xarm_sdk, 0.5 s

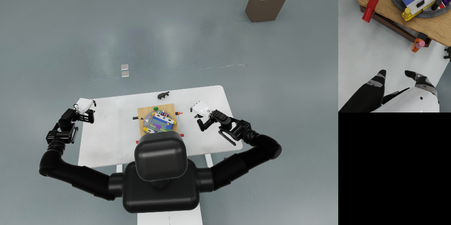R 417 -220 164, 17 30 -94, 81 49 30, 35, tips -3 139 200, -2 176 211, -20 118 166, -41 123 160, -62 131 156. L 511 415 175, 27 -24 -93, 92 -20 32, 27, tips 13 119 201, 14 166 216, 27 115 170, 49 119 164, 70 124 158. Camera -108 -35 1151, 49 -3 -87, -8 -100 -1
right.set_servo_cartesian([417.4, -220.4, 164.0, 162.1, -9.5, 124.3])
right.set_gripper_position(323)
right.move_thumb(-3.3, 139.5, 200.0)
right.move_index(-2.1, 176.2, 211.3)
right.move_middle(-19.5, 118.0, 166.2)
right.move_ring(-41.2, 123.4, 160.2)
right.move_little(-62.4, 131.0, 156.1)
left.set_servo_cartesian([511.3, 415.2, 174.6, 160.9, 9.6, 74.4])
left.set_gripper_position(237)
left.move_thumb(13.4, 118.7, 201.3)
left.move_index(14.3, 165.9, 215.6)
left.move_middle(26.8, 115.4, 169.8)
left.move_ring(48.8, 119.4, 163.8)
left.move_little(70.2, 124.5, 157.8)

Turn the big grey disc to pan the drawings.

right.set_servo_cartesian([435.9, -281.7, 165.0, 161.9, -9.4, 118.4])
right.set_gripper_position(372)
right.move_thumb(-3.3, 139.8, 199.8)
right.move_index(-2.2, 175.7, 211.4)
right.move_middle(-19.5, 118.0, 166.1)
left.set_servo_cartesian([511.4, 415.0, 174.7, 160.9, 9.6, 74.3])
left.set_gripper_position(266)
left.move_thumb(13.4, 119.2, 201.2)
left.move_index(14.4, 165.7, 215.6)
left.move_ring(48.7, 119.4, 163.7)
